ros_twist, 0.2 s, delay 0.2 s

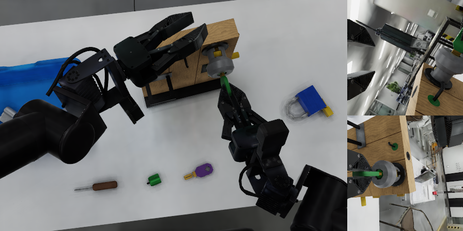R 473 -107 269, 92 19 -36, 15 -98 -14, 8. L 574 -42 408, 46 -88 -4, 78 43 -45, 43. Camera 233 38 1178, 22 -2 -98, -11 -99 0

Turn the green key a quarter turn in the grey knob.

right_twist: {linear: {x: 0.000, y: 0.000, z: 0.000}, angular: {x: 0.68, y: 0.07, z: 0.02}}
right_gripper: {position: 0.000}
left_twist: {linear: {x: 0.000, y: 0.000, z: 0.000}, angular: {x: 0.00, y: 0.00, z: 0.00}}
left_gripper: {position: 0.044}
